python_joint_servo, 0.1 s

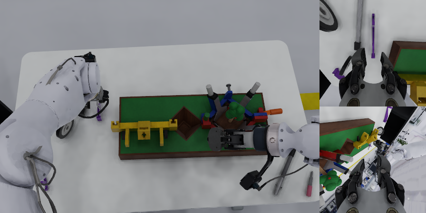R joints 26 -37 -58 -116 -124 14 -11, 379 -87 222, 21 82 -53, -25 57 78, 30. L joints -6 -74 59 -52 -57 14 -41, 578 251 78, 21 0 -98, 2 -100 0, 39. Camera 139 72 1019, 39 -2 -92, -6 -100 0
right.servo_j([0.454, -0.638, -1.006, -2.018, -2.159, 0.251, -0.187])
right.gripper.move(0.030)
left.servo_j([-0.110, -1.289, 1.032, -0.916, -0.997, 0.240, -0.708])
left.gripper.move(0.039)

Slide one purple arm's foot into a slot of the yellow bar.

right.gripper.move(0.031)
left.servo_j([-0.081, -1.299, 1.032, -0.883, -0.996, 0.230, -0.705])
